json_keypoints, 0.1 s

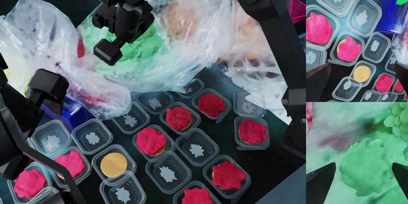R 499 -234 74, 34 -8 -94, 7 -99 11, 76. L 387 94 151, 9 -27 -96, 24 -93 29, 86. Camera 26 210 635, 40 -48 -78, -78 -62 -1
{"right": {"points": [458.3, -224.4, 186.6, 495.4, -186.2, 68.8, 502.3, -281.2, 79.2]}, "left": {"points": [375.8, 126.6, 265.4, 399.8, 44.7, 165.8, 374.4, 142.8, 135.3]}}

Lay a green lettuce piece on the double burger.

{"right": {"points": [458.2, -223.7, 188.1, 495.2, -185.7, 70.3, 502.7, -280.7, 81.0]}, "left": {"points": [375.8, 126.5, 265.4, 399.8, 44.4, 165.9, 374.4, 142.7, 135.2]}}
